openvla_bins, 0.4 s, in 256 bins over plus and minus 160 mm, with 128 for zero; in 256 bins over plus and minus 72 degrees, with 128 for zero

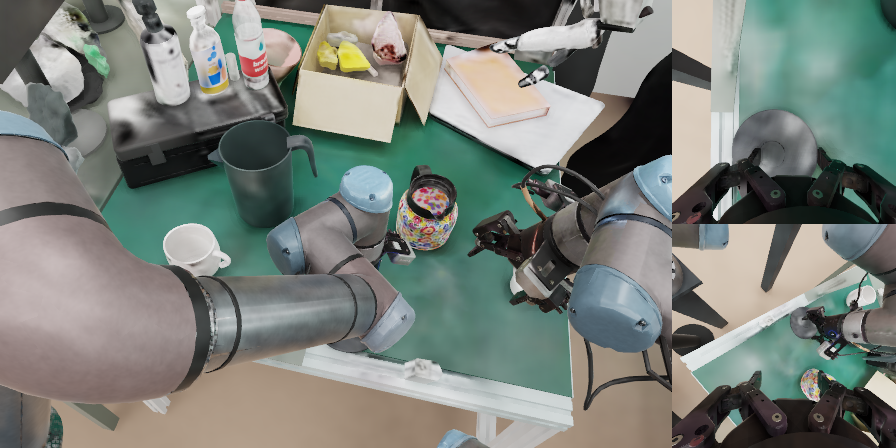R 236 77 750, -31 35 89, -65 -76 8, 87. L 33 150 940, -3 66 75, 21 -73 65, 87. Camera 858, 1 -58 -82

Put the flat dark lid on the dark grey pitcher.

98 149 146 73 117 191 254 128 128 128 128 128 128 255
